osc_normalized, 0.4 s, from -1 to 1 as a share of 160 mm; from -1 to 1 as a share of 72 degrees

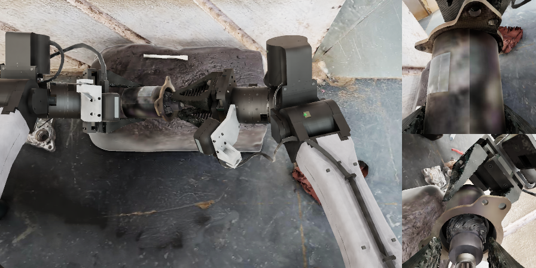R 303 -7 285, 14 94 -32, 36 26 90, 40. L 320 69 256, 14 -93 -34, -92 1 -40, 53. Camera 29 -18 871, 36 -3 -93, 0 -100 3

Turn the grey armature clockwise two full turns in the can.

[0.001, 0.003, -0.001, -0.002, 0.001, 0.000, 0.17, -0.008, 0.000, 0.010, -0.007, 0.001, -0.005, 0.74]
